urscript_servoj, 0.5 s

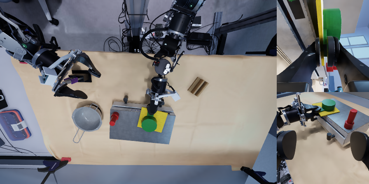R joints -18 69 -25 110 42 16 24, 250 -164 198, 63 77 -14, 77 -63 -1, 89. L joints 2 -1 17 86 -81 -3 -11, 388 49 111, 99 -12 -2, 1 -11 99, 10. Camera 148 1 553, 32 -2 -95, 0 100 -2
servoj([-0.3071, 1.1982, -0.4368, 1.9207, 0.7346, 0.2717, 0.4166]) # right
rq_move(0) # right
servoj([0.0383, -0.0192, 0.3011, 1.4928, -1.4223, -0.0605, -0.1861]) # left
rq_move(228) # left

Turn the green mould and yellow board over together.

rq_move(1) # right
servoj([-0.0216, -0.1189, 0.4391, 1.6530, -0.9524, 0.2625, -0.1945]) # left
rq_move(255) # left
